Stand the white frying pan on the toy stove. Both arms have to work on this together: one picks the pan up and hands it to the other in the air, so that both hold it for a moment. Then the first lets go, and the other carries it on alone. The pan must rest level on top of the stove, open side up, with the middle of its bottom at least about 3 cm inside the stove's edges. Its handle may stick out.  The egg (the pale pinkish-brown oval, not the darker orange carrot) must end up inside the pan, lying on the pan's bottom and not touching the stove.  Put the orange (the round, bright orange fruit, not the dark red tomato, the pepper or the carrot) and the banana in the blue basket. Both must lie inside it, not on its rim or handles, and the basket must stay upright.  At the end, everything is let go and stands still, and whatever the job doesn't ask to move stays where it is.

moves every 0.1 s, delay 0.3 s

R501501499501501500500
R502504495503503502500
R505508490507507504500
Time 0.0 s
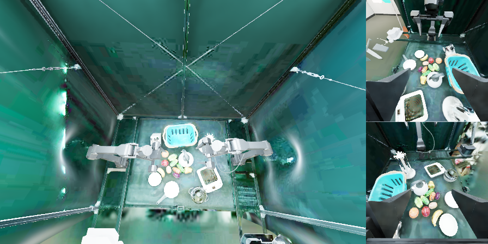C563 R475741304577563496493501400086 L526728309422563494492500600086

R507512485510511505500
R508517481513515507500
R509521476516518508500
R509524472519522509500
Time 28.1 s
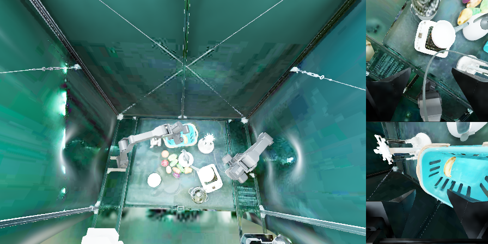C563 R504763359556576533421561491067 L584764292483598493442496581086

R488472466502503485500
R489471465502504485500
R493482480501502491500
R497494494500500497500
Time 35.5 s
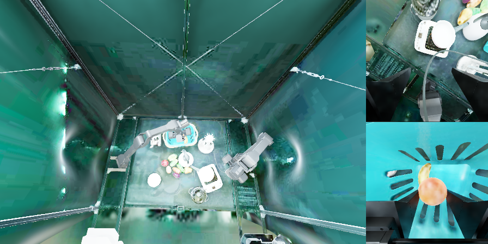C563 R503798364525597500404525489049 L584764292483598493442496581086

R499513502498500503504
R499507500499500501521
R500501500500500500520
R500500500500500500512
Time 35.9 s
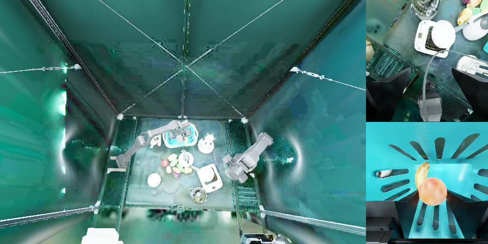C563 R502803365521598498403520488049 L584764292483598493442496581086

hold
R500489498501500498500
R501476497503500495500
R503461495505501491500
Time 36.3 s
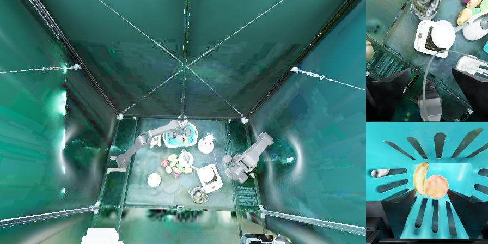C563 R502803365521598498403521488069 L584764292483598493442496581086

R504454494506502489500
R504450494506502488500
R503450494506502488500
R500452491505501491500
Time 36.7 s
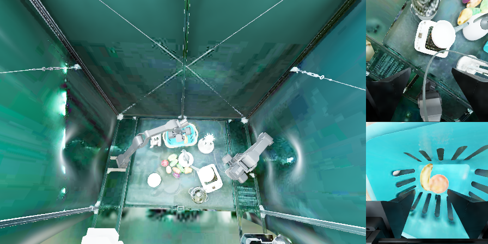C563 R503790363532595503406532490069 L584764292483598493442496581086

R496453489504501493500
R489462483501500490477
R483472478499498487477
R481476476497497485490
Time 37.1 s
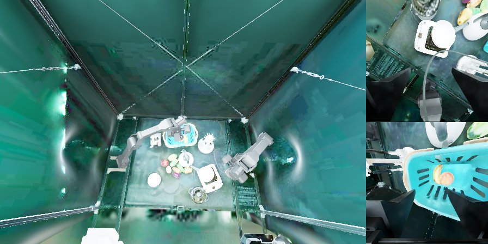C563 R504770360544589509411545495069 L584764292483598493442496581086

R481476476497497484509
R489486485498498490500
R497496495499499497500
hold
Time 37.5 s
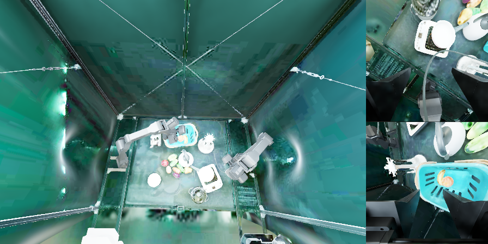C563 R497759351561579509422562491045 L584764292483598493442496581086

hold
hold
hold
R500517484496502504500
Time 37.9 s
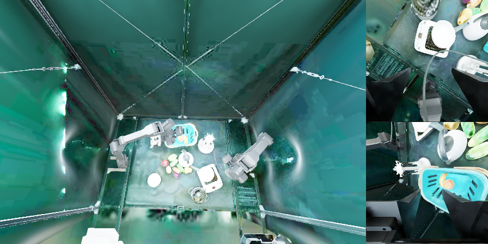C563 R496758350563577509424564490045 L584764292483598493442496581086

R497556444485506515500
R482597399474510530500
R457611378471510541500
R465565426484506527500
R460547442489504523500
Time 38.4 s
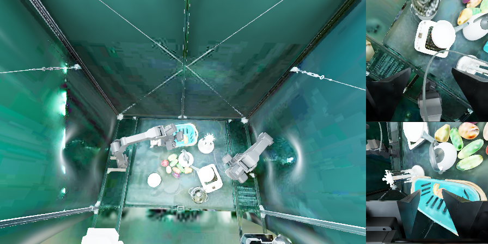C563 R493777330547588490412545486045 L584764292483598493442496581086

R464535456493502519500
R473525470496502514500
R495504495
R501499501
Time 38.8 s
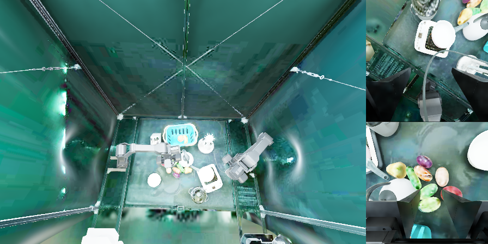C563 R476801300509595469401505488045 L584764292483598493442496581086

hold
hold
hold
hold
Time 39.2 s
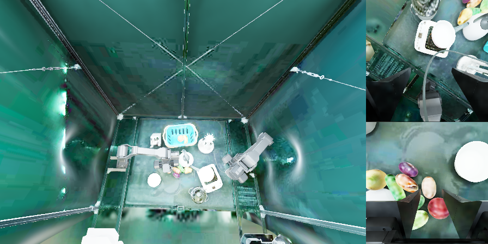C563 R475802299506595469401503488045 L584764292483598493442496581086

R501505499
R501512498
R500516498
R501516498
R501515498501501500500
R500516498
R500511499
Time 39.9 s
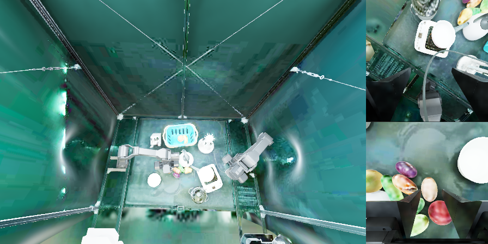C563 R475807298507595469401503488045 L584764292483598493442496581086

R501506499
R500505499
R499504500500500500483
R499501501500500500483
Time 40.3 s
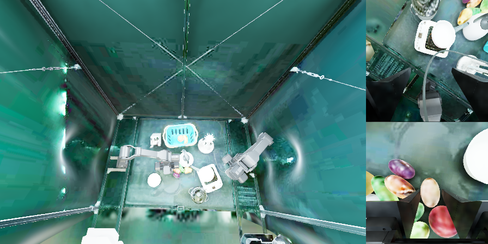C563 R475811298506595469401503489045 L584764292483598493442496581086

R500500500500500500493
R500500500500500500495
R499501500500500500495
R499501500500500501495
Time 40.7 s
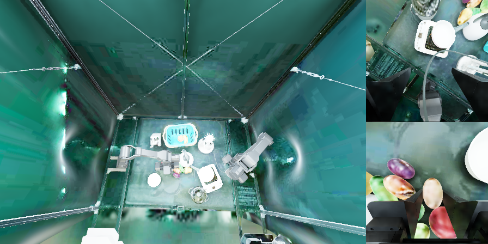C563 R475812298507595469401503489035 L584764292483598493442496581086

R500488500500500500505
R500476501
R503466492499493500500
R506462483498487500500
R509460475497484499500
R509460473496484499500
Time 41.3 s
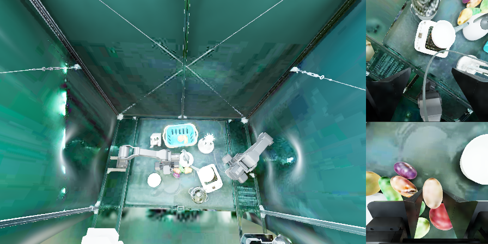C563 R475806297507595469401504488035 L584764292483598493442496581086

R509461472495484500500
R509462472494484500500
R505478483497491500500
R502493495499497500500
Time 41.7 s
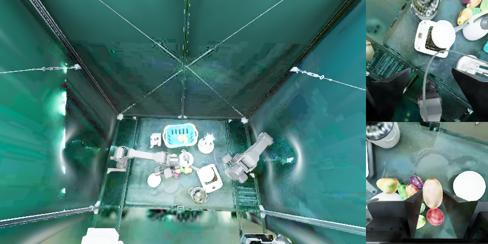C563 R480789286515593468407503465035 L584764292483598493442496581086

R500500501
hold
hold
hold
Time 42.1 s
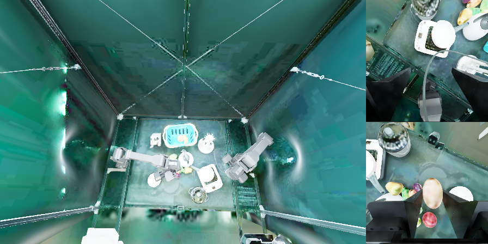C563 R481783282518592466410502457035 L584764292483598493442496581086

hold
R507500500500498499500
R526501501499493496500
R551502500498487493500
R572504501496482489500
R586505502494478487500
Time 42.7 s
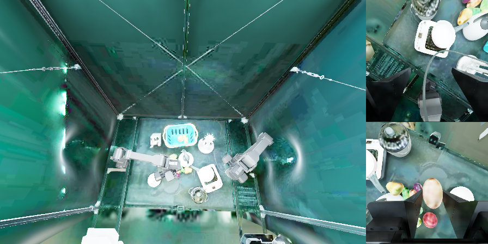C563 R485783282521592467411504454035 L584764292483598493442496581086

R593507504492475485500
R593508505490475485500
R587508506488476484500
R576507507487478485500
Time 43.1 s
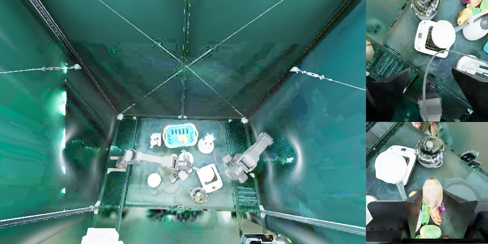C563 R517786282545584470430513430035 L584764292483598493442496581086

R562507507488482487500
R545505506490487490500
R526503504493492493500
R510502501497497497500
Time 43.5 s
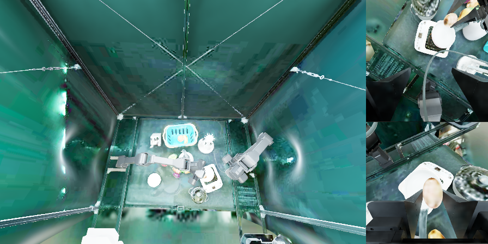C563 R548791285569568476458511410035 L584764292483598493442496581086

R502500500
hold
hold
hold
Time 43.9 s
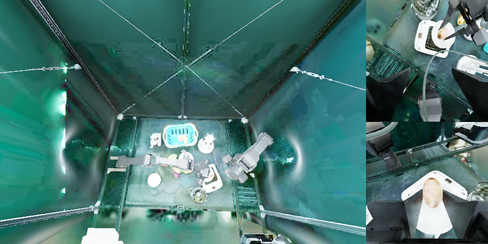C563 R555792286575563477465508407035 L584764292483598493442496581086

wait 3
R501506500
R502511499500500501500
R503516500
R503516499500500502500
R502511499
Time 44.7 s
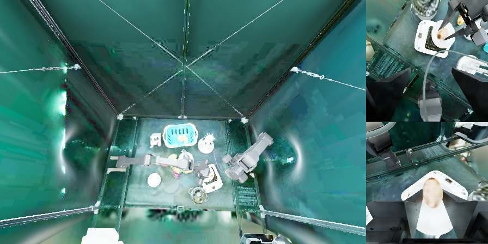C563 R555794286574563477465508407035 L584764292483598493442496581086

R501506500
R501504499
R501503500500500501517
R500502500500500501517
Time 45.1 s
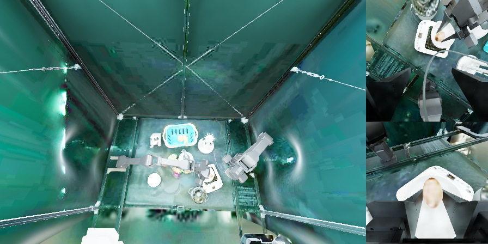C563 R556798286573564477465508407035 L584764292483598493442496581086

R500499500500500500510
hold
R497485501500500498500
R494472502500500497500
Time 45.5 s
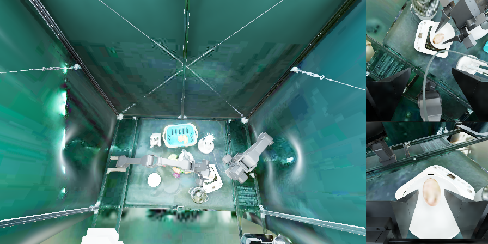C563 R556799286573565478465507407052 L584764292483598493442496581086

R486458502500500497534
R480452503500499498534
R468457505501500500520
R460461506
